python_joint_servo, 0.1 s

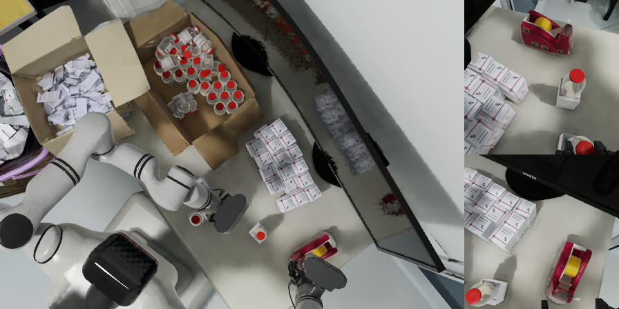R joints 3 50 -90 -123 -100 -81 210, 263 -358 193, 25 2 -97, 9 -100 0, 62. L joints -71 -110 124 88 116 78 -174, 262 -110 141, 2 -41 -91, -100 -3 -1, 31. Camera 307 -82 1396, 7 5 -100, 60 -80 0
right.servo_j([0.047, 0.866, -1.577, -2.146, -1.739, -1.415, 3.657])
right.gripper.move(0.062)
left.servo_j([-1.235, -1.912, 2.167, 1.542, 2.032, 1.366, -3.044])
left.gripper.move(0.031)

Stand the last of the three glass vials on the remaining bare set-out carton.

left.servo_j([-1.246, -1.870, 2.137, 1.587, 1.995, 1.402, -3.061])
left.gripper.move(0.062)
